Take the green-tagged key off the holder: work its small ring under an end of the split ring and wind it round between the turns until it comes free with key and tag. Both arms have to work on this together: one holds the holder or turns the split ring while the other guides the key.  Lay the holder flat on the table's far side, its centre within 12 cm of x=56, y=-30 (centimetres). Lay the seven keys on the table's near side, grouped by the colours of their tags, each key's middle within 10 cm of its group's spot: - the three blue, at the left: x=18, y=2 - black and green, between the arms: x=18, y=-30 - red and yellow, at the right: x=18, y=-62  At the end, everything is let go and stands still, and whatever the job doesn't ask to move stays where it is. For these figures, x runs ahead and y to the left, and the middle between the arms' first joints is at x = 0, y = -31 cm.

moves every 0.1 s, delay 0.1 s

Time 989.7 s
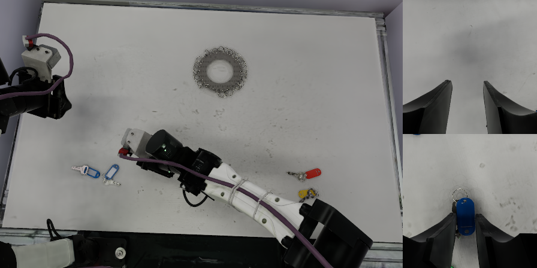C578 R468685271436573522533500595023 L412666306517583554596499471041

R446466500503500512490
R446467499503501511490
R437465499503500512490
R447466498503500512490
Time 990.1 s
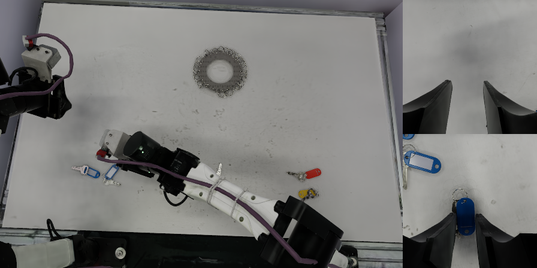C578 R456685270433571522531499595023 L412666306517583554596499471041

R448469496502500511490
R448470497502500511490
R439469498502499512490
R451470497502500512490
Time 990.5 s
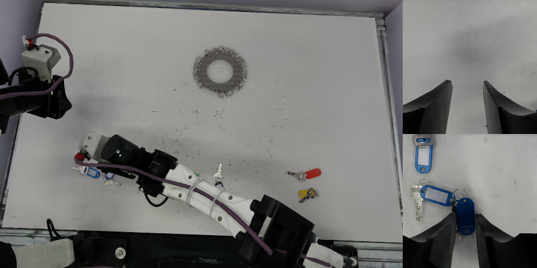C578 R445686269432570521528499596023 L412666306517583554596499471041

R459482498501500510490
R463492501501502509490
R465486505501502510490
R471487504501502510490
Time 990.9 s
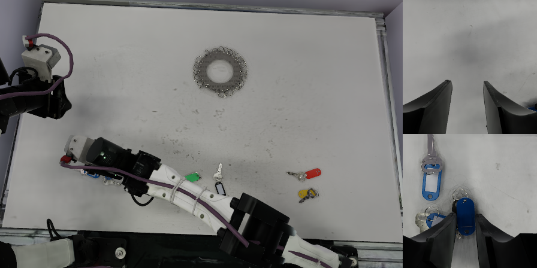C578 R436689269430569520526499596023 L412666306517583554596499471041

R480494499500502508490
R482493499500502507490
R483493498500501507490
R485494497500501506514
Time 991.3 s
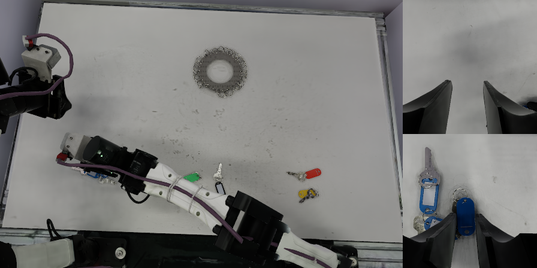C578 R433689270428566521527499596023 L412666306517583554596499471041

R487494496500501505513
R487494496500501505513
R487489496500501506500
R488489496500501506500
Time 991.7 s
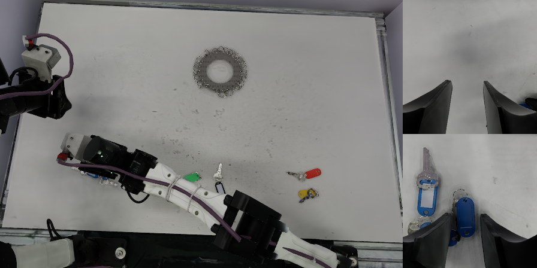C578 R433691270428566521528499596035 L412666306517583554596499471041

R489489497500500505500
R492489499500500504500
R494489502500500503500
R496490503
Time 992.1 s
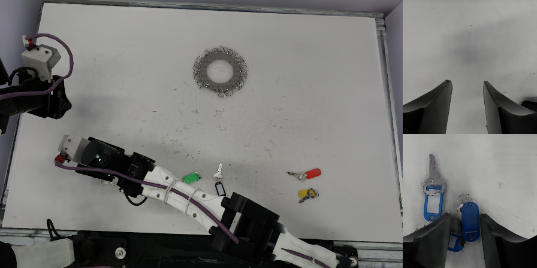C578 R431691269427565522529500596035 L412666306517583554596499471041

R501475503
R506460503
R518446508
R530433512
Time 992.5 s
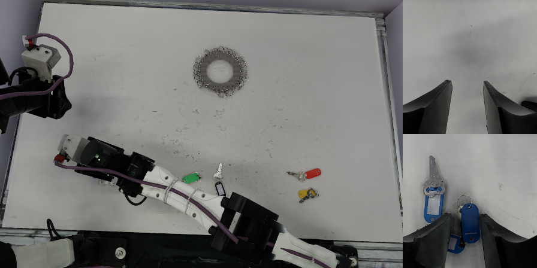C578 R431690269428566521529501596035 L412666306517583554596499471041

R526435512501500503500
R532439517502500504500
R535453518502499502500
R541470514
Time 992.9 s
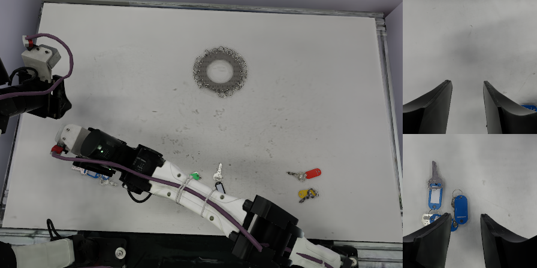C578 R438675272426563522530502595035 L412666306517583554596499471041

R533474511502497499500
R529472510502497500500
R526471507503497501500
R525471506503497501500
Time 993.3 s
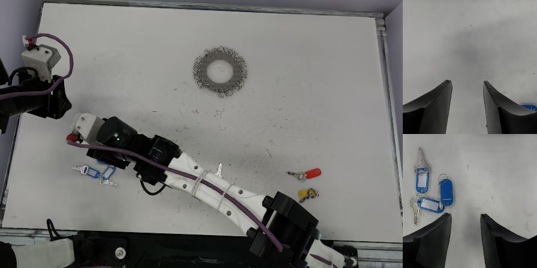C578 R446672277427564523531502595035 L412666306517583554596499471041

R524472505503497501500
R520472505503497501500
R519475504503497501500
R519477504502497500500
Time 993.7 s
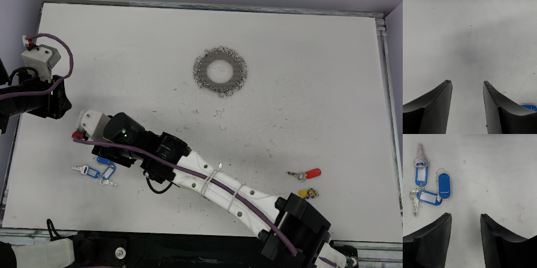C578 R449669277426563522530502595035 L412666306517583554596499471041

R520479504502497500500
R519478503502497500500
R519479502502497500500
R516479501503498500500
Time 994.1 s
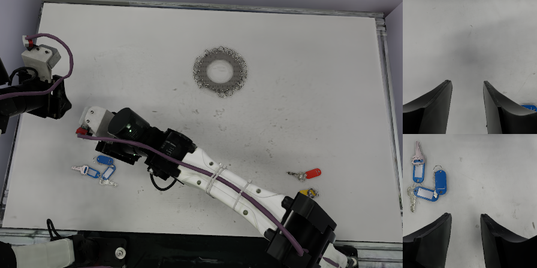C578 R451668278426564522530502595035 L412666306517583554596499471041

R514481500503498500500
R513483500502498500500
R513484501502498500500
R513484500502498500500
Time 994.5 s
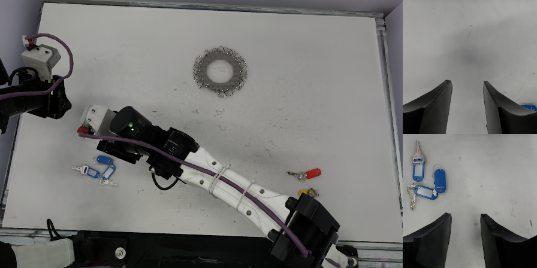C578 R452667278426564522530502595035 L412666306517583554596499471041

R510484500502498501500
R506486500
R502493500
R500502499
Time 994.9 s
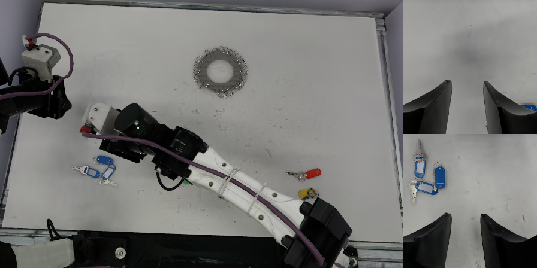C578 R455662279425562522529500596035 L412666306517583554596499471041

R500508499
R500508499
R500507500
R499506500
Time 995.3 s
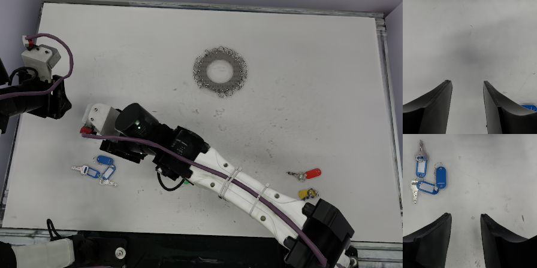C578 R455662278425562522528500596035 L412666306517583554596499471041

R499505501
R499505501
R499505501
R499505501
R499505500
R499504501
R499504501
R499502501
hold
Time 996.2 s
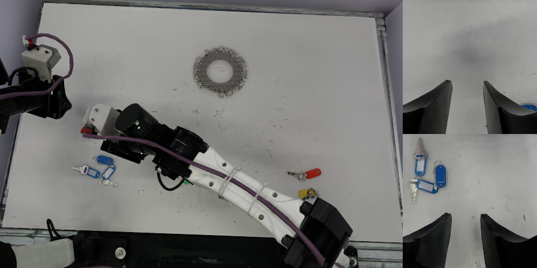C578 R455663278425563521528501596035 L412666306517583554596499471041

R499497500
R499496501
R499496501
R499497501
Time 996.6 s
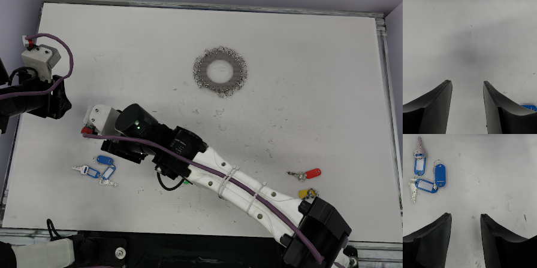C578 R455664278426563521528501596035 L412666306517583554596499471041

R499497500
R499496501
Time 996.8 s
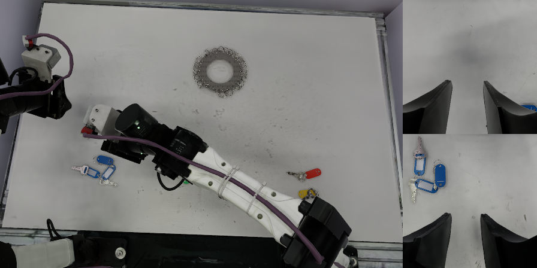C578 R455664278426563521528501596035 L412666306517583554596499471041

done
